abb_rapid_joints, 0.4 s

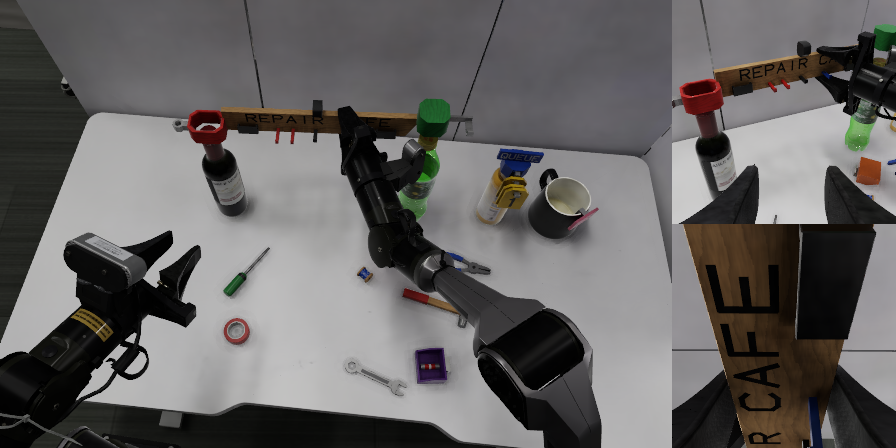R joints 39 126 -85 23 -37 69, 521 38 258, 91 42 0, 0 0 -100, 46. L joints -21 37 -36 -4 22 4, 243 217 343, 88 -34 -34, -36 -93 1, 36. Camera -4 -7 938, 46 5 -89, 12 -99 0
T_ROB_R: MoveAbsJ [38.9,125.7,-85.1,22.9,-36.5,69.3], vmax, fine, tool0;
T_ROB_R: g_MoveTo 45.8;
T_ROB_L: MoveAbsJ [-20.8,37.4,-35.8,-3.8,21.6,3.7], vmax, fine, tool0;
T_ROB_L: g_MoveTo 35.8;

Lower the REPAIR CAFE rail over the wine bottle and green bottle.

T_ROB_R: MoveAbsJ [39.0,126.4,-84.1,22.6,-38.2,69.6], vmax, fine, tool0;
T_ROB_R: g_MoveTo 34.5;
T_ROB_L: g_MoveTo 35.9;
